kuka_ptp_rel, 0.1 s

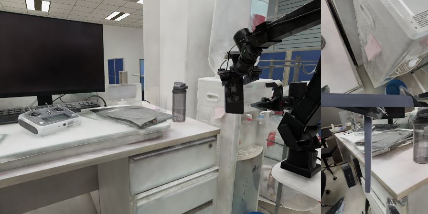R joints 57 112 35 75 -5 10, 250 98 118, 49 87 -4, 85 -49 -19, 47. L joints -18 64 55 -29 9 7, 317 171 204, 64 -38 -67, -49 -87 3, 78. Camera -187 859 278, 82 -54 -21, -55 -84 0

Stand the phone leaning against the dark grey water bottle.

R: PTP_REL {A1 -0.04, A2 -0.13, A3 0.27, A4 -0.40, A5 -0.02, A6 0.00}
R: GRIP(48.4)
L: PTP_REL {A1 1.69, A2 1.07, A3 0.05, A4 0.93, A5 1.21, A6 -0.06}
L: GRIP(37.1)
